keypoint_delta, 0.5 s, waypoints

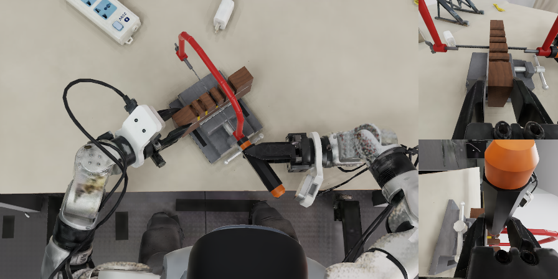R 70 848 162, -100 -1 -4, 1 -100 1, 25. L -45 841 217, 75 39 54, 59 -1 -81, 26. Camera 934, 0 98 21, 100 0 0

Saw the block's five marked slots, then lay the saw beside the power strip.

R508504492500481500499530499 L500500500485500521515500479
